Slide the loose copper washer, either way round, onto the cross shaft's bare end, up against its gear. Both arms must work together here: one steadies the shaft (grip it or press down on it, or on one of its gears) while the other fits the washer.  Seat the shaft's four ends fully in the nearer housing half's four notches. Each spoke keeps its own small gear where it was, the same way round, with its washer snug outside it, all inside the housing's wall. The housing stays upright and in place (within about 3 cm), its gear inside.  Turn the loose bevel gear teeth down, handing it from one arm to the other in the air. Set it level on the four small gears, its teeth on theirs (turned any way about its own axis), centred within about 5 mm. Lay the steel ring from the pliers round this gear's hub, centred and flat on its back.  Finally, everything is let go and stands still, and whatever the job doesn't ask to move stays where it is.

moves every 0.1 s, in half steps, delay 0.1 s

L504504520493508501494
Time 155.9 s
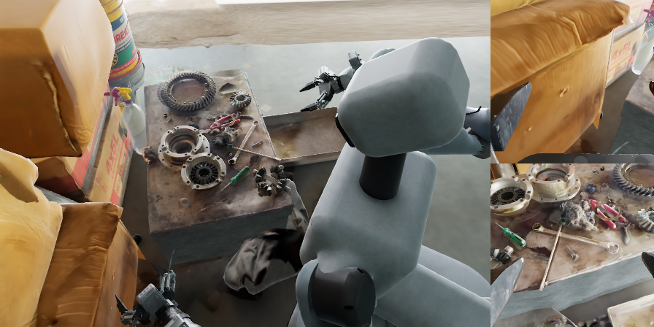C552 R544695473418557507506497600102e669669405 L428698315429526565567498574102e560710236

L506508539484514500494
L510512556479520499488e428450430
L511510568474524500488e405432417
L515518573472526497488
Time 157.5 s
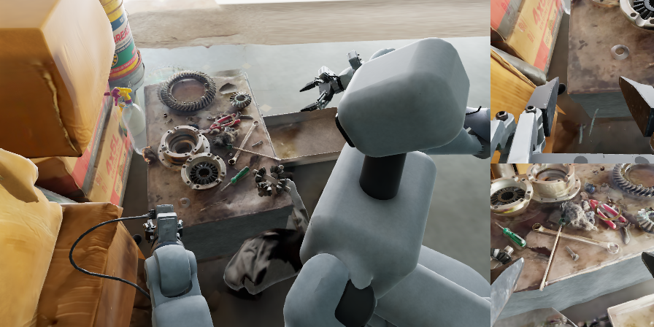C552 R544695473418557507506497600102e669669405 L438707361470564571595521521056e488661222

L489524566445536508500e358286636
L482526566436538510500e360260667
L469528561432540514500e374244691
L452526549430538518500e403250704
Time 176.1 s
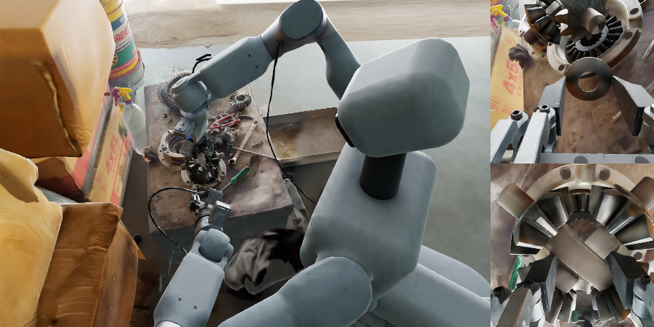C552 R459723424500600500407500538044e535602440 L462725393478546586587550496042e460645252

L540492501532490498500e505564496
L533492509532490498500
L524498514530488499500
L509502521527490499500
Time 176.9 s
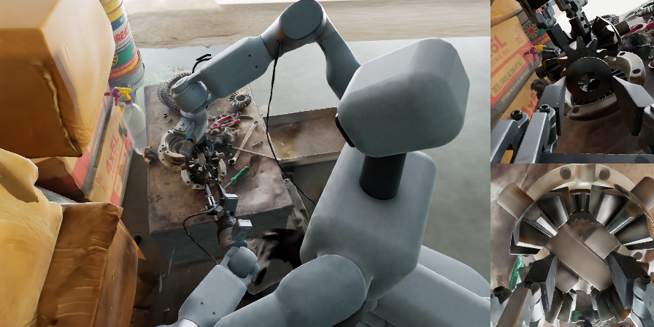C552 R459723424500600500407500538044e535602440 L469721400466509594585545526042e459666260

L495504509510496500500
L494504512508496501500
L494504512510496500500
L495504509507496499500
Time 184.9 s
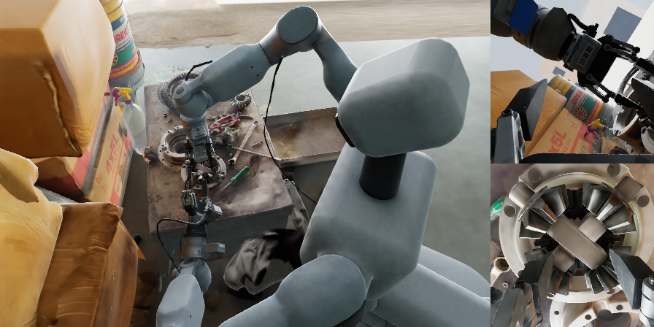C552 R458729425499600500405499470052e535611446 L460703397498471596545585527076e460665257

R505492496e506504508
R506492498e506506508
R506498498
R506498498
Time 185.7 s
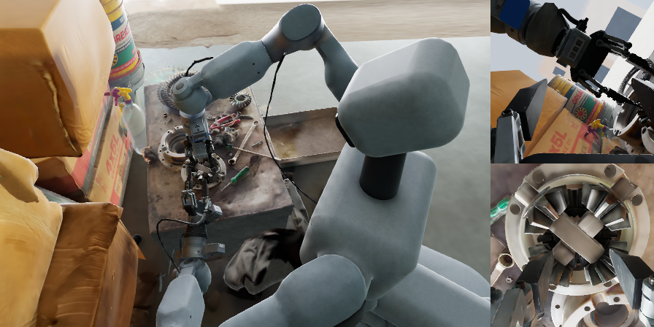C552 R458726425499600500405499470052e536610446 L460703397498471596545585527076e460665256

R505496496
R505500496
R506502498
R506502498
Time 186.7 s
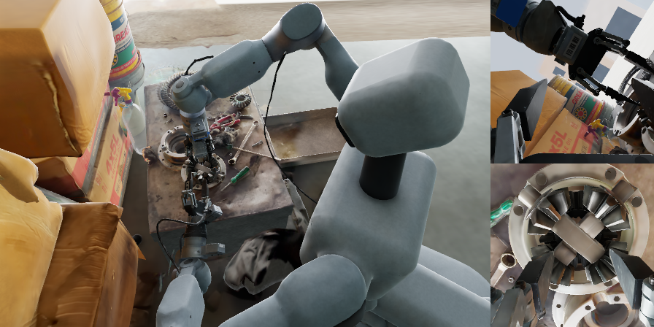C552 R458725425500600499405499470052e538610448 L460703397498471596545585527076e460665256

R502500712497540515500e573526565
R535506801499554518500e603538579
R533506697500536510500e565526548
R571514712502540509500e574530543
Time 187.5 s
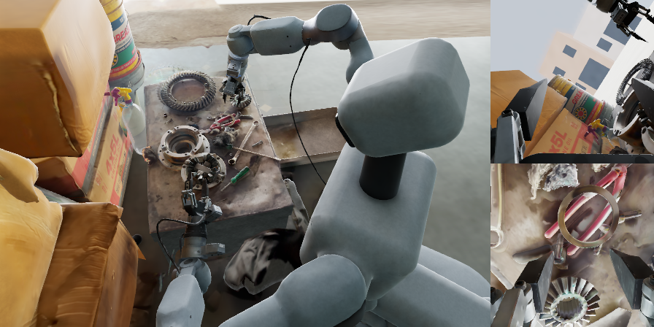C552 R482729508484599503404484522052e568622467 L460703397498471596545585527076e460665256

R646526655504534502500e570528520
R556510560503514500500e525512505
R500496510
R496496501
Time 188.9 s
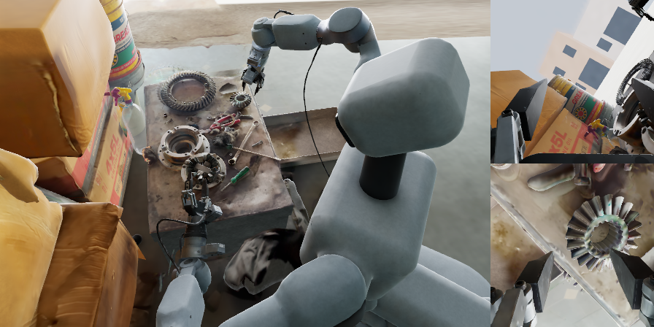C552 R500733529482598507408481535052e577626470 L460703397498471596545585527076e460665256

R499524508500496500500
R498524507
R501524507500498500500
R498524504
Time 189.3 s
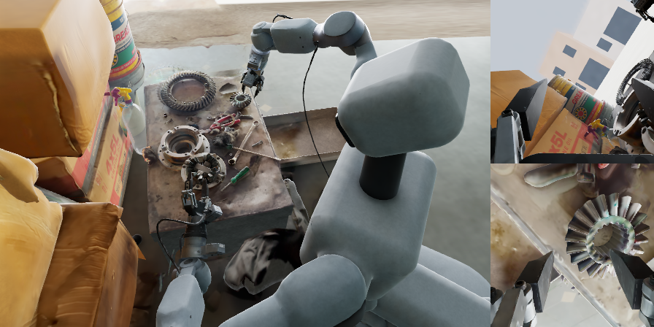C552 R500738530482598507407481533052e575629470 L460703397498471596545585527076e460665256

R498524504500498500500
R497522503
R498522504
R495524504
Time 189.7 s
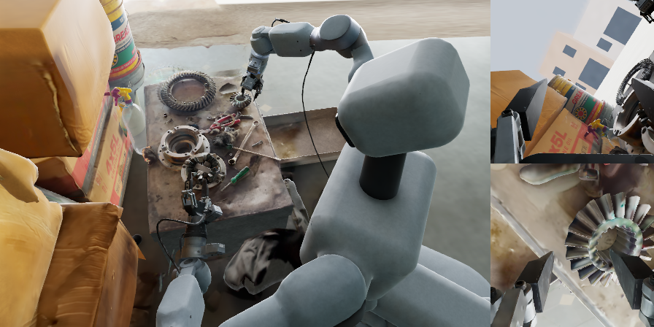C552 R499743531482598507407481531052e572631470 L460703397498471596545585527076e460665256

R497524503
R497524503
R497522503
R497518503
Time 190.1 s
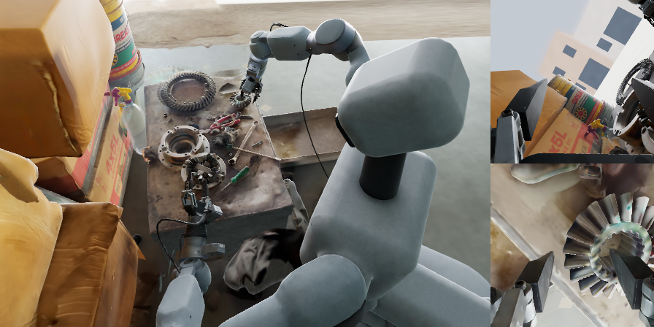C552 R498748531482598507407481531052e570634470 L460703397498471596545585527076e460665256

R498512501
R498506501500500500460
R500502500500500500460
R500500500500500500460
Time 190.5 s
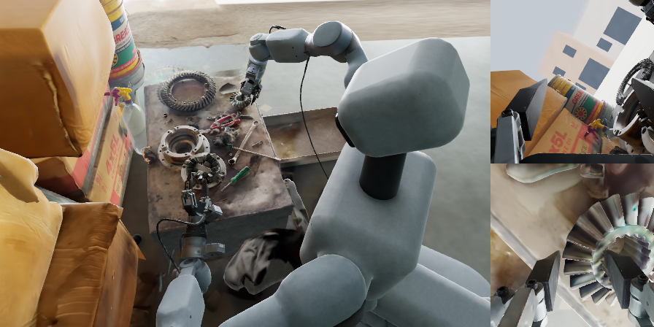C552 R498750531482598507407481531039e569635470 L460703397498471596545585527076e460665256

R500500500500500500464
R500500500500500500464
R500500500500500500464
R500492500
R500484500
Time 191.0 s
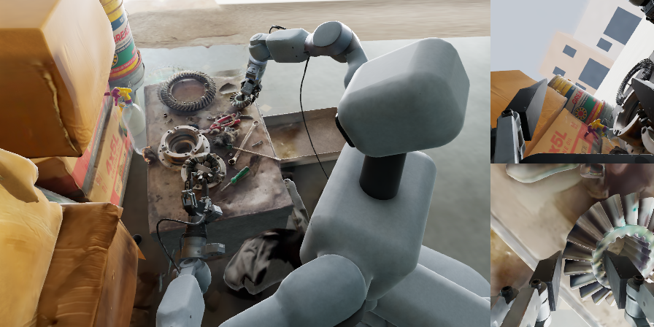C552 R498750531482598507407481531037e569635470 L460703397498471596545585527076e460665256

R500476503
R495468507
R493466508
R492466506
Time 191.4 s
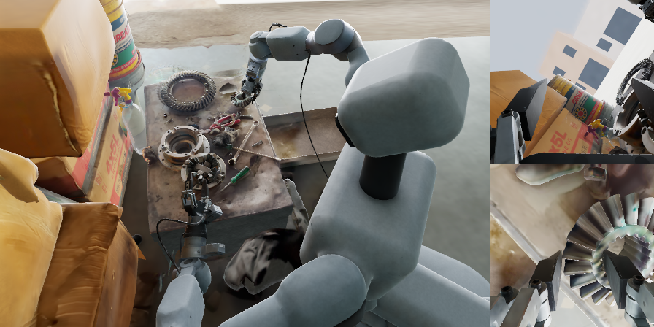C552 R499747530483598506407482531037e570633470 L460703397498471596545585527076e460665256

R495468507
R493468508
R494468505
R494466505
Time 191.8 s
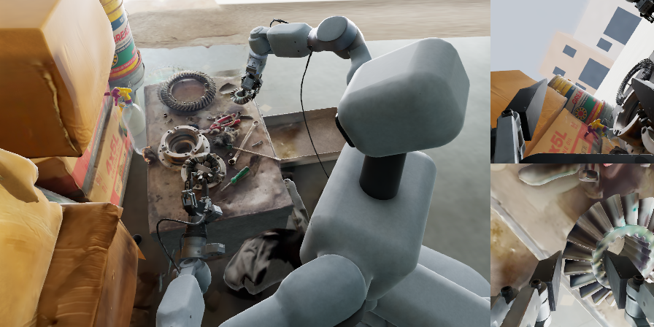C552 R499742530483598506407482531037e571631470 L460703397498471596545585527076e460665256

R494466505
R493468508
R495468507
R495468507
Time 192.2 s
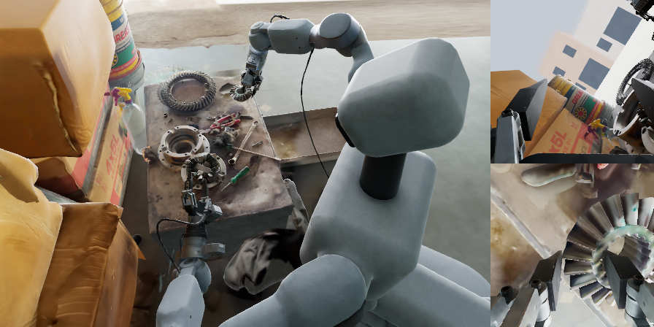C552 R499738530483598506407482531037e572629470 L460703397498471596545585527076e460665256

R492476506
R494486505
R494490505
R494488505
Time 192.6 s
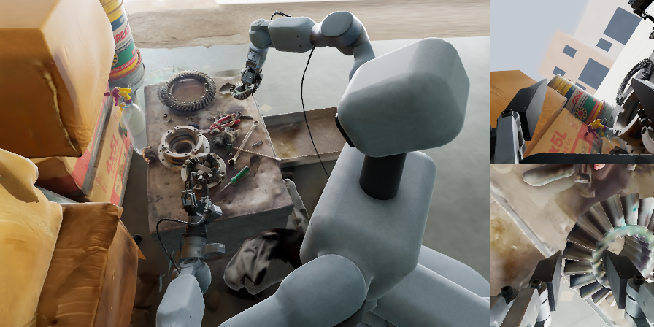C552 R499736530483598506407482531037e573628470 L460703397498471596545585527076e460665256

R494488505
R494488505
R495492504
R497494503
R497496503
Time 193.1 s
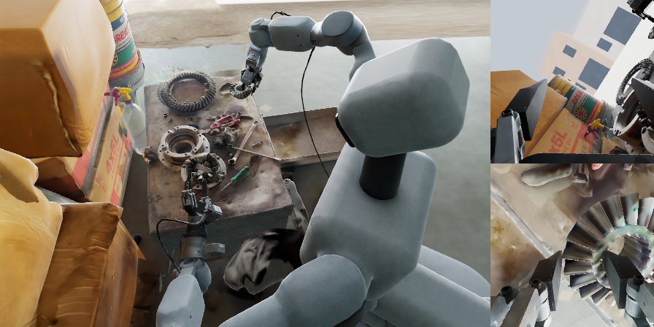C552 R498735531483598506407482531037e573628470 L460703397498471596545585527076e460665256

R497498503
hold
hold
hold
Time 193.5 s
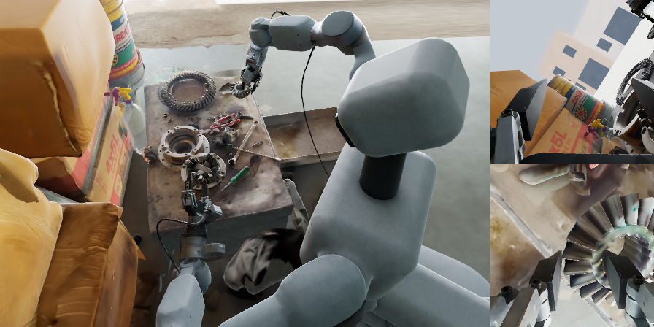C552 R498734531482598507407481531037e573628470 L460703397498471596545585527076e460665256

hold
R493502488496498501490e497500500
R472502453489496506490e496496498
R447500406480494511490e497488497
R427494359470490517490e496482495
R415486322462488520490e497476493
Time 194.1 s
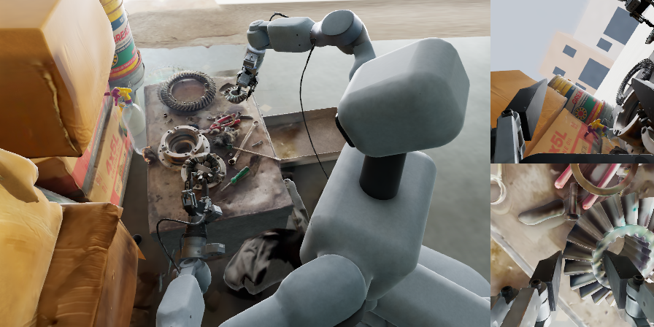C552 R491734518476597495408479531037e573626469 L460703397498471596545585527076e460665256

R419474295455490521490e497474493
R427460273451490519490e498472491
R441444265447490517490e498470491
R455430263443492515490e497468490
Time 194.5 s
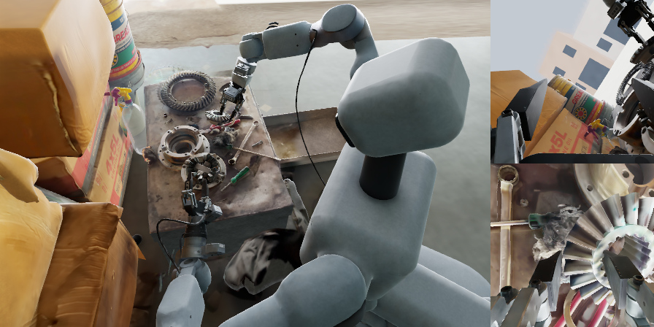C552 R474727476463585463409475535037e572621468 L460703397498471596545585527076e460665256

R471422277445494511490e500468490
R486418295448498509490e502470490
R495416319451500506490e504470489
R505422347456500502490e502474490
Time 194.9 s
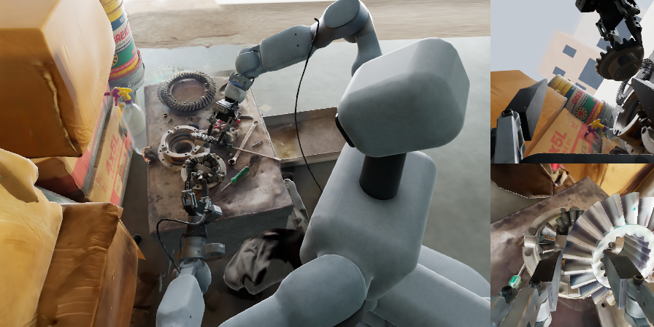C552 R467710433456561434411483543037e572615465 L460703397498471596545585527076e460665256

R510436379464500500490e504480492
R509450413474500500490e503486495
R508468447483500501490e503492497
R504484476491500502490e502496499
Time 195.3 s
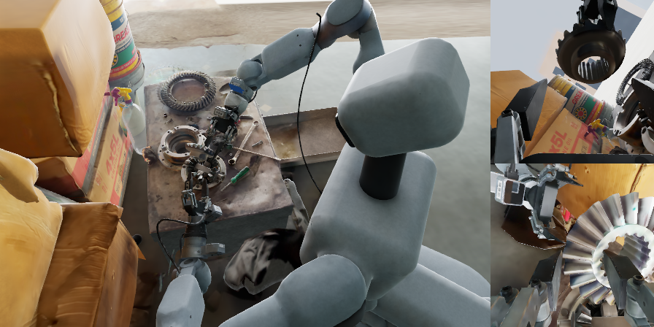C552 R467699412455544422412492547037e572611464 L460703397498471596545585527076e460665256

R504496492
R502494493
R502494493
R502494493
R501494494
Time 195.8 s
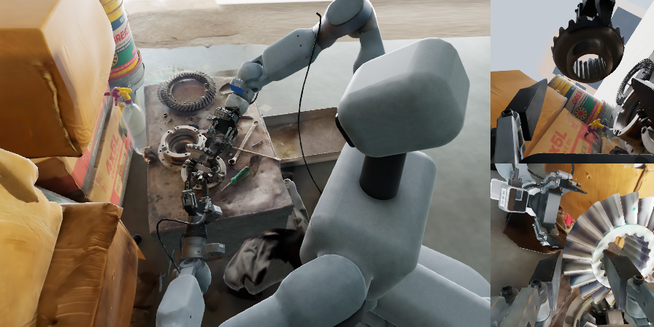C552 R468698411455543422412493547037e572611464 L460703397498471596545585527076e460665256

R502496496
R502498496
R502498499
hold
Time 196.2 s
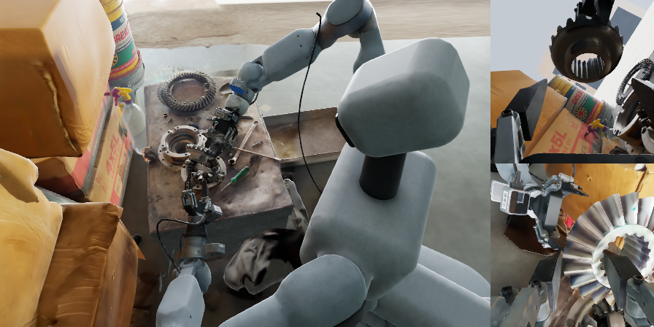C552 R468698410455542421412493547037e572611464 L460703397498471596545585527076e460665257

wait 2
L495498519
L492496538
L494490546503500500500
L494488541
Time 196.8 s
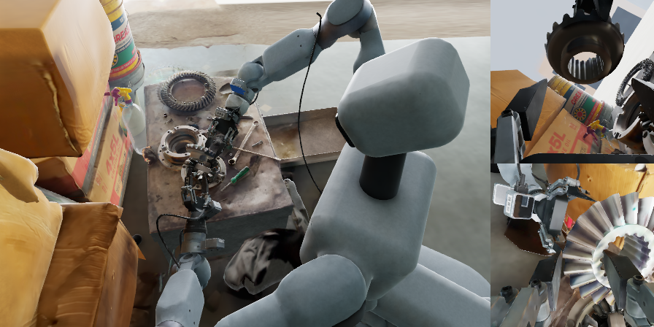C552 R468698410455542421412493547037e572611464 L459703402498471596545585527076e459665260

L496490534
L499492527
L498492520
L500492516
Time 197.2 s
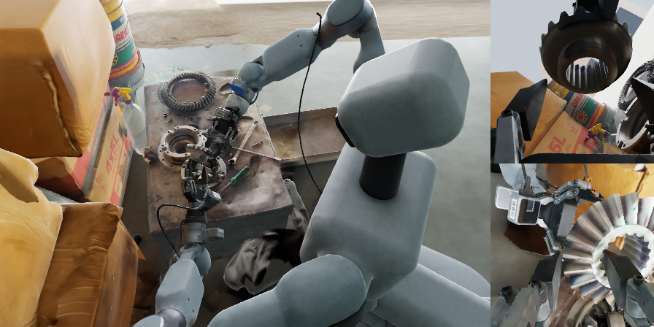C552 R468698410455542421412493547037e572611464 L459701408497470596545585527076e457667265

L501492514e501508502
L504490515e501508502
L506492513
L509494514
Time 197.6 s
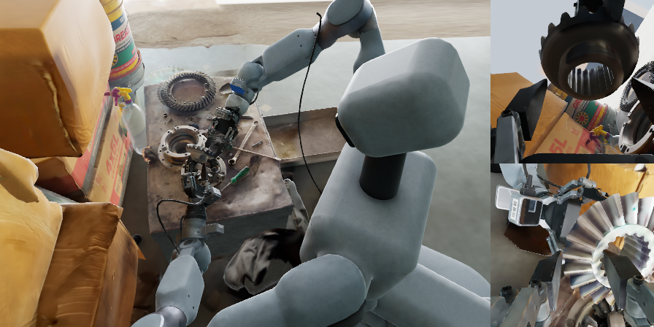C552 R468698410455542421412493547037e572611464 L459700411497470595545585528076e457668266

L506494511
L504496505500502500460
L503496503500502500460
L501496502501500502460
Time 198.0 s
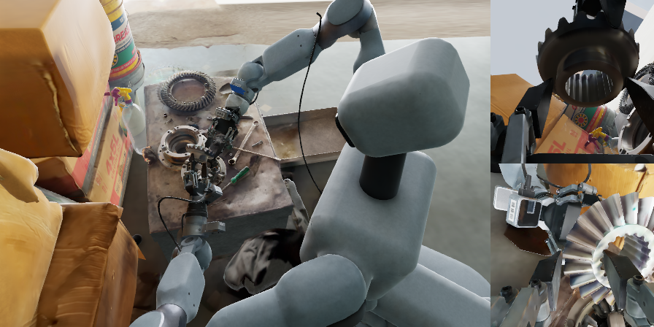C552 R468697410455542421412493547037e572611464 L460700412498470596545585527061e457668267

L501498502501500502460
L501498502500500500460
L501500502500500500460
hold
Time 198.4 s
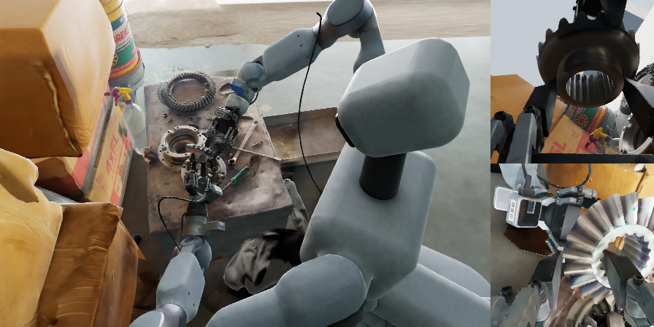C552 R468697410455542421412493547037e572611464 L460699412498470595545585528057e457668267

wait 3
R499500498502500499514
R499500498500500500513
R500500497500500500511
R506508498 L500492500
R506508498 L498492501
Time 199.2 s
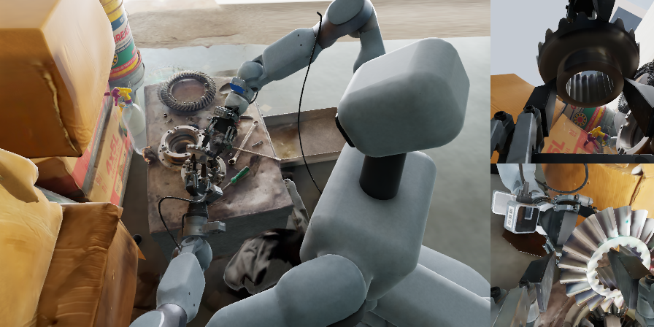C552 R467696410454541421412492547049e573611464 L460701412498471596545585527057e457668267

R504508499 L498492501
R506506501 L497492500
R509502508 L497492500
R511496517 L497492500
R510492522 L497494500
R507490525 L497494500
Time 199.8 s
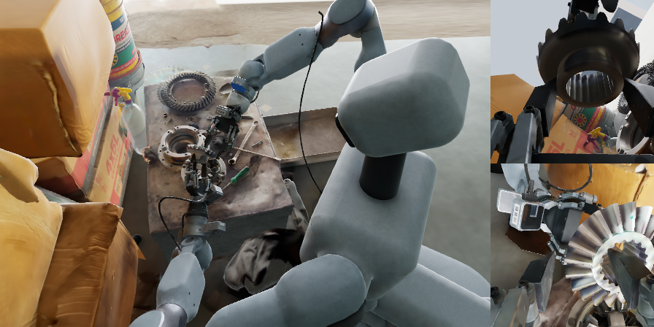C552 R469696411455542421412493546049e574611464 L460700412498471596545585527057e457668267

R510492525e526514510 L500498503493504508490
R509490527e529516510 L501504507484506515490
R506490521500500500540 L500508510478508520490
R505494516500500500540 L502510512475508523490
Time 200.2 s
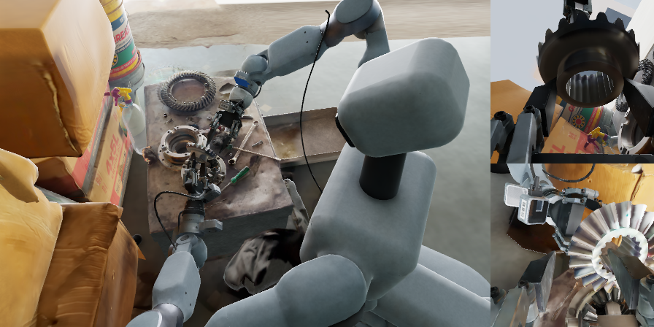C552 R471694415455542421412493546055e579612465 L460701413503478598539590519057e456664266

R504494517500502500540 L499508511473508524490
R502494519500502500522 L498506510476510524490
R503496523500502500511 L499506508476510524490e500466490
R501496527 L498510510473508524490e501468492
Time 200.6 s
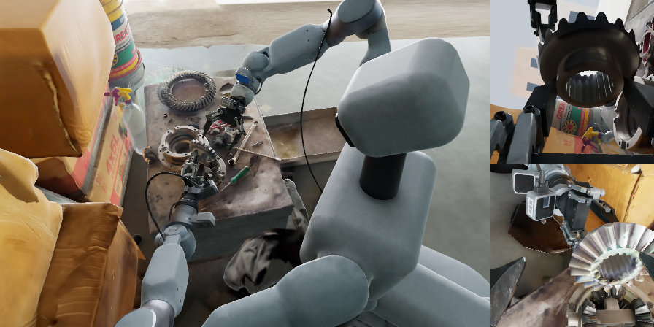C552 R472693418456542421412493546100e580613466 L460703415512498599523597499057e455654265

R502498524 L494504512475508523490
R499500518e509512505 L496498514476510524490
R500500516e509514505 L497502513475510526490
R500500516 L496508511475508526490
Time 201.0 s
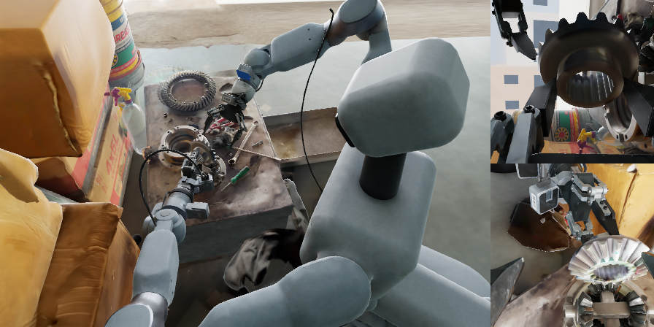C552 R473693421455542421412494547101e581614466 L460705418517521596504598478057e455646265

R500500516 L496508511476508524490
R501502517 L494508512476508524490e496468521
R500500516 L493508511473508524490e496470527
R498500517 L490504513473508524490
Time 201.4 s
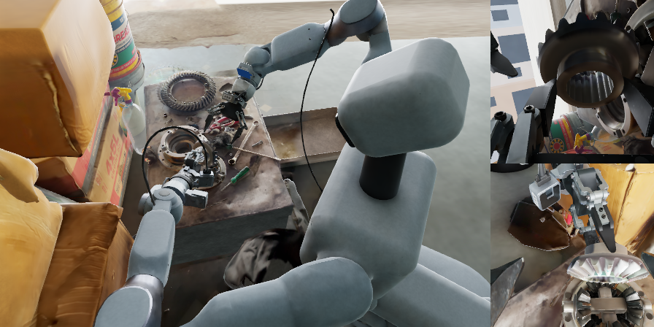C552 R473693423455542421412494546101e582615467 L460708419519542589485590460057e454638270

R500500516 L487498516477508526490
R500500516 L486502514477506526490
R500498516 L486508511475506526490
R500500516 L486508511473506524490
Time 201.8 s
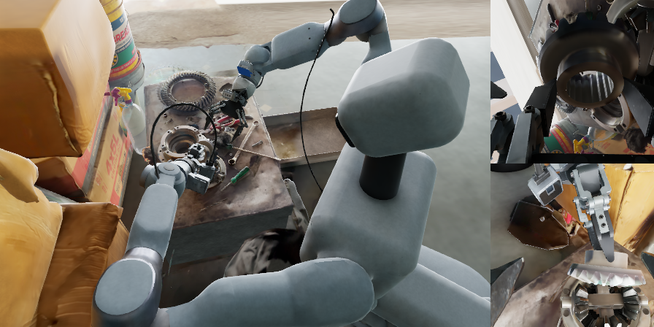C552 R473692425455542421412494546101e582615467 L460709422515561578466577446057e453630279

R500500516 L483506511475506526490e503468552
R500500516 L480506511475506526490e504472553
R500498516 L484506513476506524490
R500500516e507514505 L484502515476506524490
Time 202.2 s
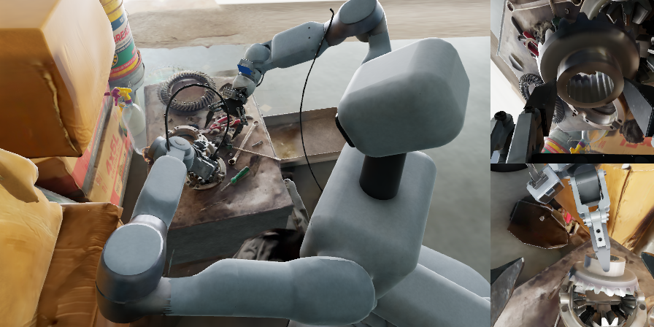C552 R474692428455542421412494546101e582616467 L460712423508577563449557436057e454622290

R499500511e507514505 L483500508486502514490
R499500511 L478502505487500516490
R500500513 L476510502481502521490
R500502513 L484504505484502515490
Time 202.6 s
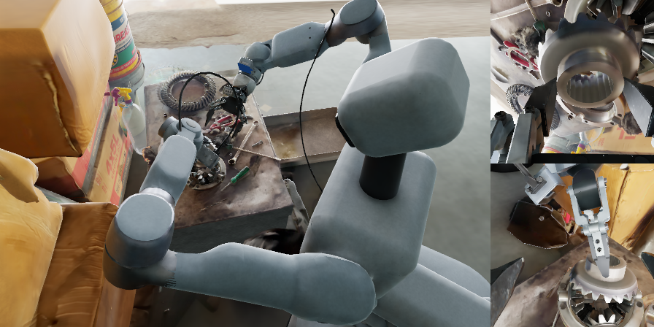C552 R474692429455542421412493546101e583617468 L459713425500585552439542432057e456617300

R500500510 L481504502486500514490
R500500510 L476508499482502519490e509500539
R499500511 L481508502484502518490e505506537
R499500511 L484506505485502517490
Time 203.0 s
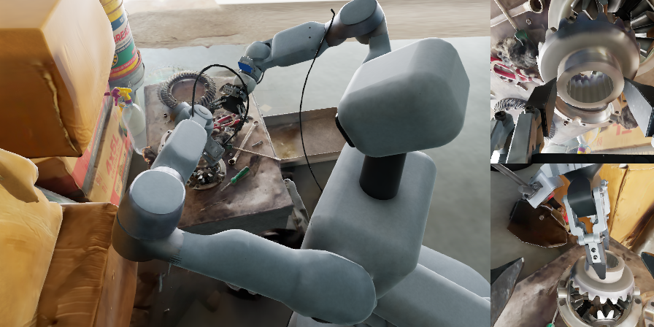C552 R474692431455542421412494547101e583617468 L459714425492591542432526431057e459613310

R499498511 L484510500483502517490
R500498513 L482508499482502519490
R500500510 L477504498490500513490e498518517
R500500510 L477502498492500512490e493526513
